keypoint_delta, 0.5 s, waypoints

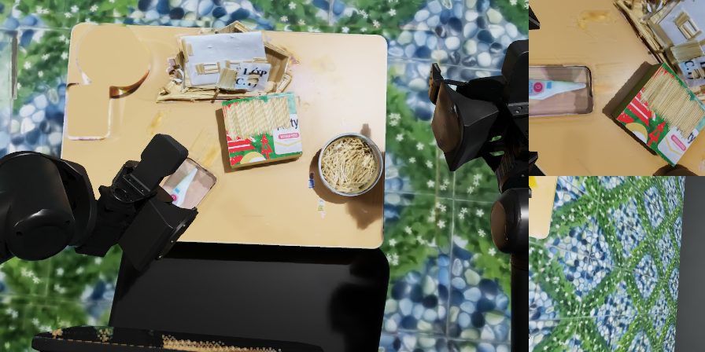R 305 792 255, -9 58 81, 99 0 11, 105. L -165 902 64, 24 93 28, 76 -1 -65, 105. Camera 1012, 0 100 10, 100 0 0

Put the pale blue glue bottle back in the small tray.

done
